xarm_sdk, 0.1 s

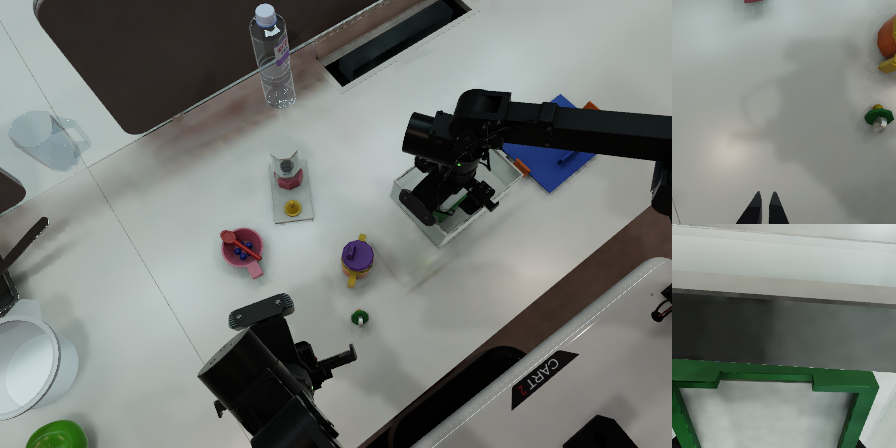R 384 -87 35, 2 -17 -99, 99 12 0, 66. L 284 312 155, 38 -15 -91, -26 -97 5, 4. Camera 206 291 772, 30 -21 -93, -57 -82 0
right.set_servo_cartesian([383.9, -87.4, 34.6, 179.9, 9.8, 96.9])
right.set_gripper_position(633)
left.set_servo_cartesian([283.7, 312.3, 154.9, 176.7, -23.8, -13.5])
left.set_gripper_position(43)

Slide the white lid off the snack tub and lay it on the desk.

right.set_servo_cartesian([383.5, -86.9, 70.3, 178.5, 9.6, 96.8])
right.set_gripper_position(498)
left.set_servo_cartesian([283.7, 312.3, 154.8, 176.6, -23.8, -13.5])
left.set_gripper_position(38)
